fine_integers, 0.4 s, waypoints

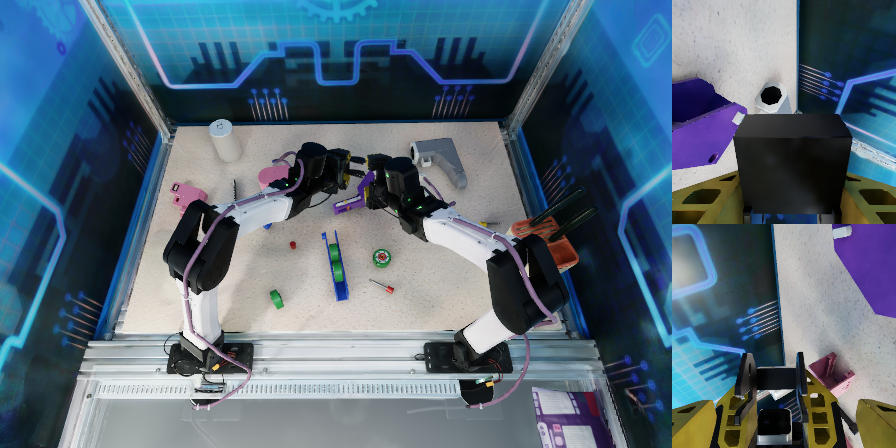R 411 -81 185, 80 39 -46, -51 3 -86, 69. L 461 -26 166, 70 -57 -43, 50 -3 86, 40. Camera -164 -8 951, 49 1 -87, 0 -100 -2
41135,-8052,18483,-16172,13265,-5288,6905,46059,-2559,16627,16877,11366,3715,3999

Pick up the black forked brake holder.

41382,-7579,19618,-16169,12807,-5305,7041,46068,-2692,16815,16837,11277,3691,2706
